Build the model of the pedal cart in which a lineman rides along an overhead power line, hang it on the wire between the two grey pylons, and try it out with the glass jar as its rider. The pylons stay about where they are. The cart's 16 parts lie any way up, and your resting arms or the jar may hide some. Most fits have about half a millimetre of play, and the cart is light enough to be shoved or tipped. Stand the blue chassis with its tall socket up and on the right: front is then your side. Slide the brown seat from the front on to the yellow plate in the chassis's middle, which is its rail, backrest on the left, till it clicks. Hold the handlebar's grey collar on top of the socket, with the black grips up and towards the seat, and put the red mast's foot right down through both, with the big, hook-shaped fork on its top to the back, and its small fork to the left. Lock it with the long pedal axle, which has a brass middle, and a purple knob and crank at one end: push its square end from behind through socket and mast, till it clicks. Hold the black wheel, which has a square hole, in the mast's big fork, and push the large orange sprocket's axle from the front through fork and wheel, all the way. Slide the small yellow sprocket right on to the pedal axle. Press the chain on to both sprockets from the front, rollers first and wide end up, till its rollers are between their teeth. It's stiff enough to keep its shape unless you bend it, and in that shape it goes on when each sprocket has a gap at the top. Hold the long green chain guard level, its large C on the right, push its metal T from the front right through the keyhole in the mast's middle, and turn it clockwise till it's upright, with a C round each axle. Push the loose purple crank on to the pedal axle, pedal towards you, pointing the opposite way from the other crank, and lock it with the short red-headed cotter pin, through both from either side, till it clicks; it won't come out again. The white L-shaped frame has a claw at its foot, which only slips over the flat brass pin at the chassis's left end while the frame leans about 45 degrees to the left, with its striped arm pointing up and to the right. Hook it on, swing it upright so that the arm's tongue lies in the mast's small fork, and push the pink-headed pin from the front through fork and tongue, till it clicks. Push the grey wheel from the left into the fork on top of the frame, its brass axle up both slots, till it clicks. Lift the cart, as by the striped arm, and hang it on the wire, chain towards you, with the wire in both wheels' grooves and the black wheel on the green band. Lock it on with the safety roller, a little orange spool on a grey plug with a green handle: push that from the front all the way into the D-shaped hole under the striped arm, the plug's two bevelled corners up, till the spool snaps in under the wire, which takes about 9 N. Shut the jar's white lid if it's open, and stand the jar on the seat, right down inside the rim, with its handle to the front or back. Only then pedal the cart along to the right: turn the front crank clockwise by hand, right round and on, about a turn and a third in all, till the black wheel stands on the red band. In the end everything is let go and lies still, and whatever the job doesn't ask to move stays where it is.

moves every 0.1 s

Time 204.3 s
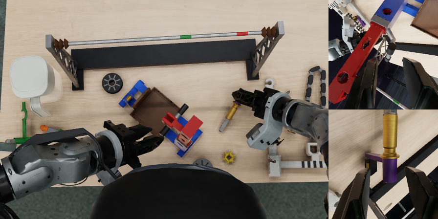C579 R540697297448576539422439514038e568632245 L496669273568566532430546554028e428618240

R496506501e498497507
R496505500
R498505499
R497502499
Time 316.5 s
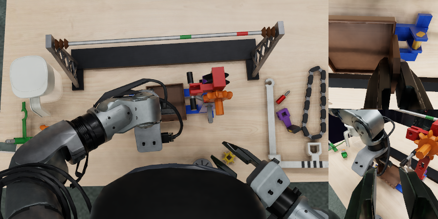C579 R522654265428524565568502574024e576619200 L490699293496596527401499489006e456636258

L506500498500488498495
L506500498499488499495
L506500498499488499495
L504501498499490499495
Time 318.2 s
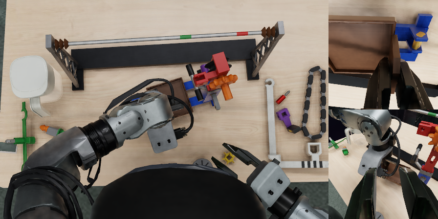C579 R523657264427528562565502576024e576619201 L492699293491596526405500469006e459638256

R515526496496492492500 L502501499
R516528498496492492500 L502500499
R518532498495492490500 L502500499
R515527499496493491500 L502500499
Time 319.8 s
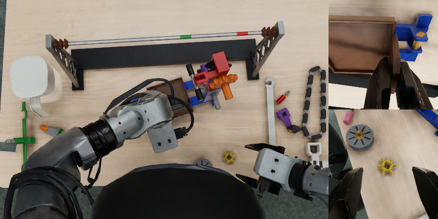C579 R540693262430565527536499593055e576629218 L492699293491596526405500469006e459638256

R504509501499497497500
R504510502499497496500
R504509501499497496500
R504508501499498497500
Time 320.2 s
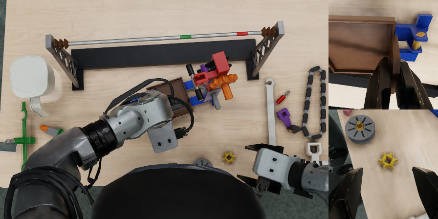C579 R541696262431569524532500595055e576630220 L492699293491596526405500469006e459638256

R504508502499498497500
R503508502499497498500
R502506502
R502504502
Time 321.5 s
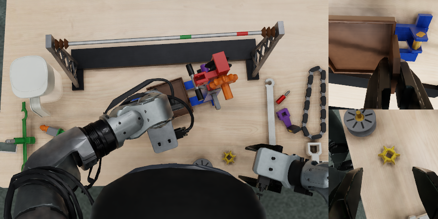C579 R541698262432570521529500596055e575631222 L492699293491596526405500469006e459638256

R501500503
hold
hold
hold
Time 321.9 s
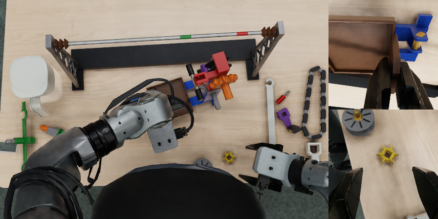C579 R542698262432570521529500596055e575631222 L492699293491596526405500469006e459638256

hold
R495505502500501500500
R490509503
R492509502
R495509501
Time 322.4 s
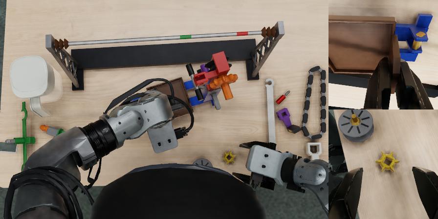C579 R539700263431570521530500596055e573633223 L492699293491596526405500469006e459638256

R495509501500501499500
R494509501
R495508501
R495506501
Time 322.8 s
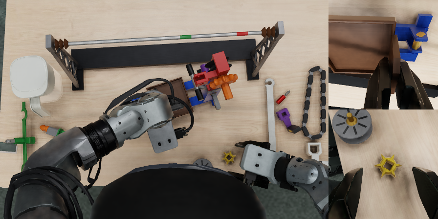C579 R537703264432570522531500595055e571635224 L492699293491596526405500469006e459638256

R495506501
R496505500
R497505500
R497504500
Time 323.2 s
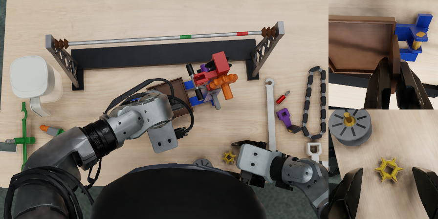C579 R535705264432570522531500595055e569636225 L492699293491596526405500469006e459638256

R498502500
hold
R500500500500500500460
R500500500500500500460
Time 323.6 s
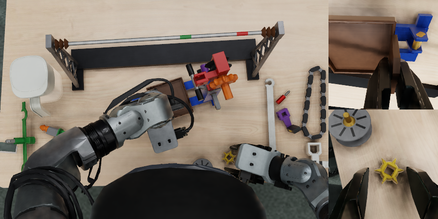C579 R535705264432570522531500595037e569636226 L492699293491596526405500469006e459638256

R500500500500500500460
R500500500500500500468
R500500500500500500468
R500500500500500500469
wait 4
R500496500 L500500499500500500519
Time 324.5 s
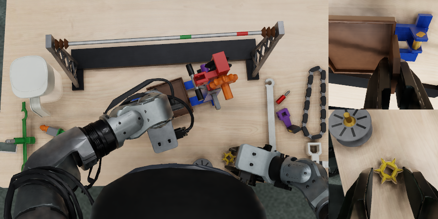C579 R535705264432570522530500595032e569636225 L492699293492596526405500469007e459638256

R500491500 L500500499500500500519
R499484500 L500500500500500500514
R499480501
R498480502 L500494499
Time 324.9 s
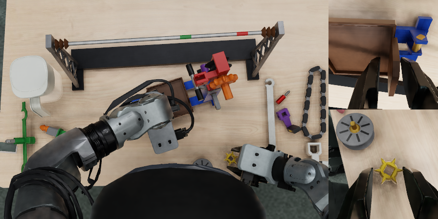C579 R535700264433571521530500595032e572634223 L492699292492596526405501468023e459638256

R497481502 L500489498
R499487500503498499490 L502482496
R500491497507496498490 L501479496
R501494495512492496490 L501481496
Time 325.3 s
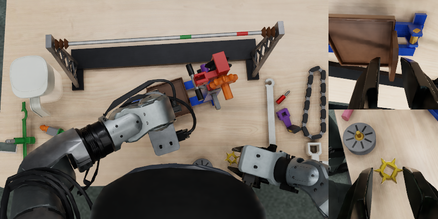C579 R535697263433571523528495596032e575631221 L493694291492596527405501469023e457638256

R501494494516489494490 L501484496
R500494496518487494490 L496480499500500499500
R498495496518486494490 L492474502501500497500
R497496497516487494490 L490466504501500497500
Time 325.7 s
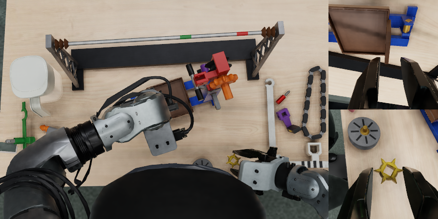C579 R535695262435571528513474596032e576629219 L491687291493596527405502468023e453636256

R498497497514489494490 L492460505500501496500
R498497498512491495490 L493460506500502496500e482477511
R498498499512491496490 L495459507500502496500e485474514
R497498500512490496490 L498460505499502497500
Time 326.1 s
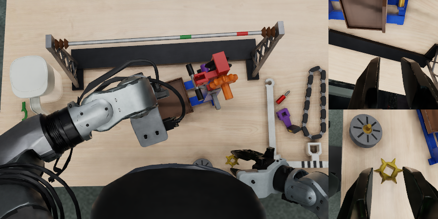C579 R535694262436570532502460592032e577628218 L488674294496596528405506468023e448630259

R497498499512491496490 L500464502498502498500
R499499501512491495490 L503461506499501498500
R497498503512491495490 L507459508e501472517
R497498502511491495490 L509461509499501498500e503467519
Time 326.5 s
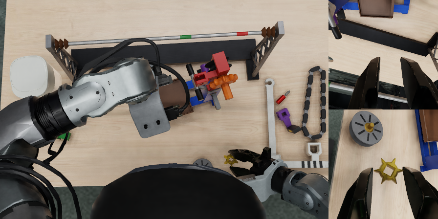C579 R534694263436569535489447584032e577628218 L490659297500596528405509470023e448621264

R497498504512491495490 L515468505498501500500
R497498506513491495490 L521474502496501501500
R497499506512491495490 L522476504497500502500
R496499506512491495490 L524482502497499503519
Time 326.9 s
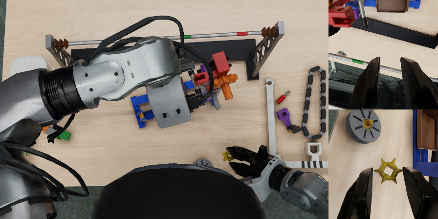C579 R533693265436567538477437574032e577628219 L499648299501596527404509473028e454610271

R496498507513491495490 L529485500498499503519
R496498507512491496490 L530486500498499503510
R495498507512491496490 L530490500499497504500
R495498508512491496490 L531492499499497504500
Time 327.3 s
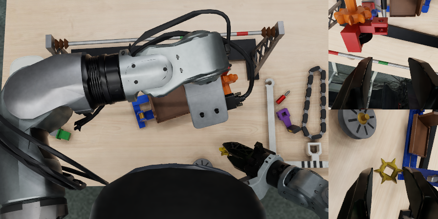C579 R531692268435565540466428561032e577629221 L511644297498597525403505475042e466603275

R497500507512492495490 L531493498500497504500
R497499510514491495490 L526494499500496503500
R496498511516489494490 L523496499501496503500
R496498513518488493490 L516497500501496502500e522484496
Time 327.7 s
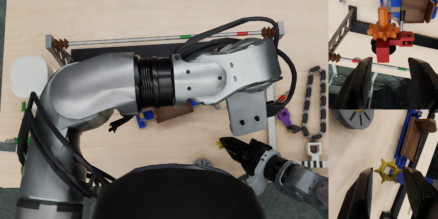C579 R530692271434561543455422543032e576630223 L523643295495597525403501474042e478600275

R496498513518488493490 L511496502501497502500e516483496
R497497514518488493490 L503497503500497501500
R498496515518488493490 L500499502
R498495515518487493490 L498497504
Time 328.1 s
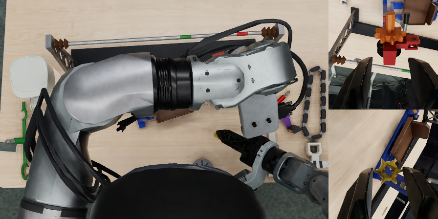C579 R529691275432558545445419521032e576630225 L525643294493597524404500473042e482597274

R498495514518488493490 L498496504e501486498
R499497509512492495490 L498496504e502483497
R500497508511493496490 L497497504
R500496508510494496490 L497499503
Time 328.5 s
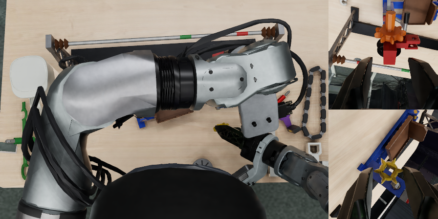C579 R529690279430555546438421500032e575631228 L525643294493597524404500473042e482593273

R500495509511493496490 L498496504
R499496507509494497490 L499495504e502487497
R500496508509495497490 L499495504e502485496
R501496508509495497490 L497496504
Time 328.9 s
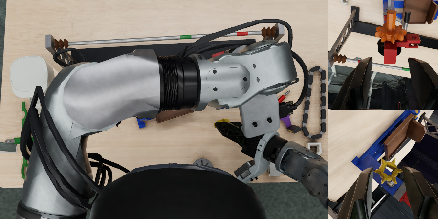C579 R529689281429553547436425488032e575631229 L525643294493597525404500473042e483591273

R501495507508495497490 L497498503
R500496506507496498490 L498496504
R500497504504498499490 L499495505
R501498504503499499490e502497505 L499495505e501492498
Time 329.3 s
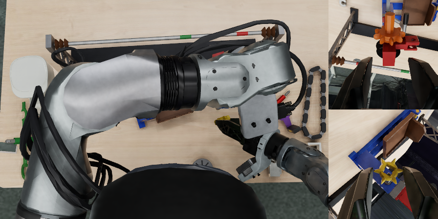C579 R529688282428552547435427480032e575631230 L525643294493597524404500473042e483590273

R500498502e502497505 L499495505e501492498
R501498502 L498495504
R501498502 L499496504
R501498503 L499495504
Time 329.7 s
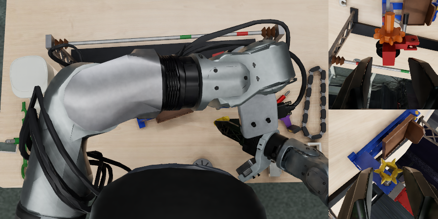C579 R528688282428552546435427480032e575630231 L525643294493597524404500472042e483589272

R501497503 L499495505
R501497504 L499495505
R501497504 L499495505
R501497504 L499495505
R501498503 L499495505
R501498503 L499496504
R501497503 L499497502
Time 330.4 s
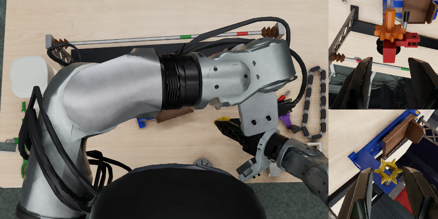C579 R529688282428552546435427480032e575630231 L524643295493597525404500472042e483589272

R501497503 L500498501
R501497503
R500497503
R500497503
R500498503
R500498503
R500498503
R500498503
R500498503
R500498503
R500498503
R500499502
